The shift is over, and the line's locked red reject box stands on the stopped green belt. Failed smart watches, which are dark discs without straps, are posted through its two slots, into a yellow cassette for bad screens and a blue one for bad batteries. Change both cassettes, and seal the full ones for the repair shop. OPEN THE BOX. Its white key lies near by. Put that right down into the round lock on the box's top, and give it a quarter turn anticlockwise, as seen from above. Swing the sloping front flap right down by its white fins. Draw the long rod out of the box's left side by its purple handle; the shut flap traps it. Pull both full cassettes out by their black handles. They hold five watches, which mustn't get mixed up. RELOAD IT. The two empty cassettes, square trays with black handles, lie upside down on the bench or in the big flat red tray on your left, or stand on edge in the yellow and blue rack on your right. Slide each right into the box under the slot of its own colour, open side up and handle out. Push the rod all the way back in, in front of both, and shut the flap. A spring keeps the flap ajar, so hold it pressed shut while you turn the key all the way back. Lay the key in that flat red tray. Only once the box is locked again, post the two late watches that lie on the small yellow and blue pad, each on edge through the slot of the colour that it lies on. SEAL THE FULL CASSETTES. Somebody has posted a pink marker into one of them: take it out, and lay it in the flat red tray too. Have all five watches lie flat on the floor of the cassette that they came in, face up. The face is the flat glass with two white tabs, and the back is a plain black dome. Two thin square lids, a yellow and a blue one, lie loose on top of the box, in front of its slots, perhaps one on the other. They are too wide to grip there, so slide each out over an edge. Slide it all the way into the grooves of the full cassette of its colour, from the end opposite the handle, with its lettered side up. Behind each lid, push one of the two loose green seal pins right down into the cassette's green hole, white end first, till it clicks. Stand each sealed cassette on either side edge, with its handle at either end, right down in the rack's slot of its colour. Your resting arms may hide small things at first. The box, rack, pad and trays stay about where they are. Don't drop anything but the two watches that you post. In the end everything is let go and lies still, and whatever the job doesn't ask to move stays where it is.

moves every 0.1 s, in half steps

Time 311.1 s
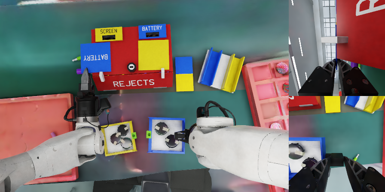C584 R530688236499600498600501497032e567556227 L438692294496500600500600500003e393635208

R502472533506494499490e522492483
R499494508
hold
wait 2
L500492500
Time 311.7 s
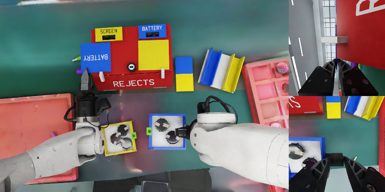C584 R530686239500600500600500499032e569555225 L438691294496500600500600500003e393635208

L500486500
L489470507
L480458511
L488456502502514500498
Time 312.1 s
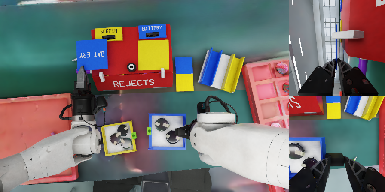C584 R530686239500600500600500499032e569555225 L436685295499500600500600500003e390630206

L502462488502528500498
L509478477500532500498
L518486472500534500498
L521492466500536500498
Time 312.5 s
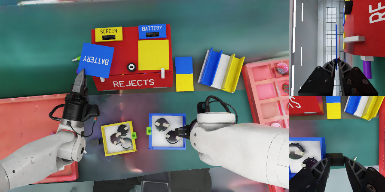C584 R530686239500600500600500499032e569555225 L439681290523499597501600501003e384622202

L521494466500536500498
L521496466500536502498
L521496464500536502498
L521496462500534502498
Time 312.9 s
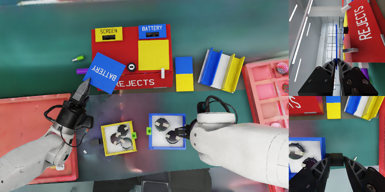C584 R530686239500600500600500499032e569555225 L445680282549499587501600500003e381617197

L521496461500534502498
L523498461500534502498
L523500461500534500498
L524500459500536500498
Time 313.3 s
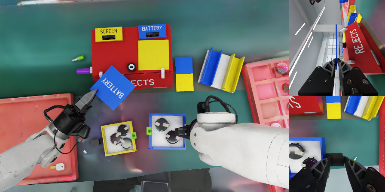C584 R530686239500600500600500499032e569555225 L452680273570500571501600500003e380614196

L522500459502536502498
L521500461502534502498
L523500461500534500498
L525500461500536500498
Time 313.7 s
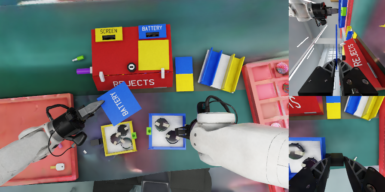C584 R530686239500600500600500499032e569555225 L458680264587500550500600500003e381614197

L525502463502536500498
L523502467502536500498
L520504468500534500498
L508502483500520500498
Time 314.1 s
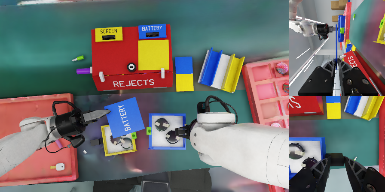C584 R530686239500600500600500499032e569555225 L463680257596499527500600500003e382615202

L508502485500518502498
L511502481502522500498
L512502483502522500498
L505504491500512502498
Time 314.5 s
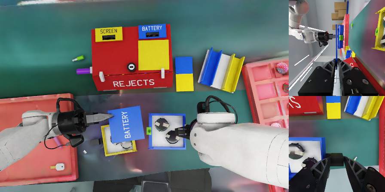C584 R530686239500600500600500499032e569555225 L465681253599500513500600501003e384616205

L503502492500510500498
L506502489500514500498
L508502489500514500498
L505500493500512500498
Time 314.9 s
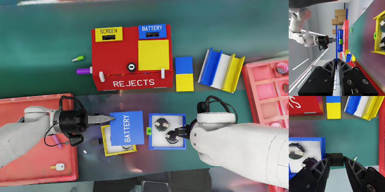C584 R530686239500600500600500499032e569555225 L466681251600500504500600500003e386616208

L503502492500510500498
L503502492500510500498
L503502494500506500498
hold
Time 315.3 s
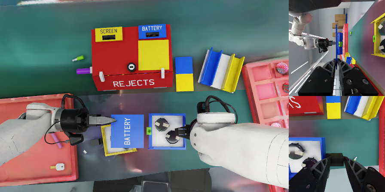C584 R530686239500600500600500499032e569555225 L467681250600500499500600500003e387617210

hold
hold
L512502502
L524504501502500500498
L529504498
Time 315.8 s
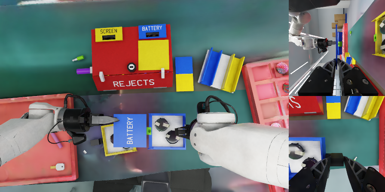C584 R530686239500600500600500499032e569555225 L470682250600500499500600501003e387617211

L527502498
L520504499
L514506500
L512506500
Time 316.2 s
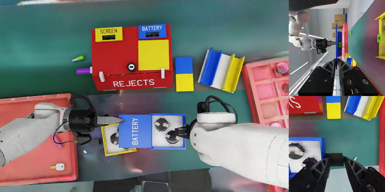C584 R530686239500600500600500499032e569555225 L473683249600500498500600501003e388618212

L512502502
L514500500
L516500500
L512500500
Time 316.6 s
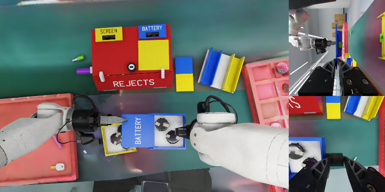C584 R530686239500600500600500499032e569555225 L476683250600500498500600501003e389619213

L512498500
L514498498
L514498498
L508498499
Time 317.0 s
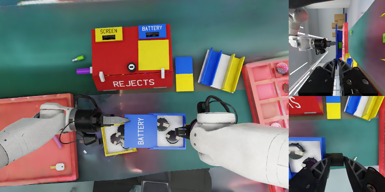C584 R530686239500600500600500499032e569555225 L478683249600500498500600501003e389619213

hold
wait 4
L516500500
L534500501
L543500498
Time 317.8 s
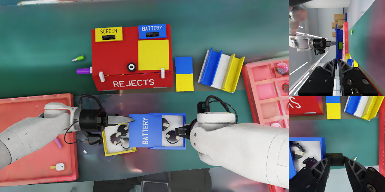C584 R530686239500600500600500499032e569555225 L483683250600500499500600501003e390620215

L539500497
L522500499
L518500498502502500498
L520500501
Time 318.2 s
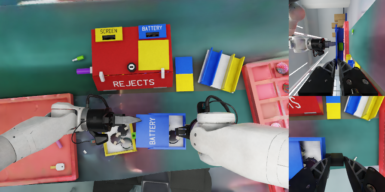C584 R530686239500600500600500499032e569555225 L488683250600500498500600502003e392621216

L522500499
L516500498
L510500499
L508500499
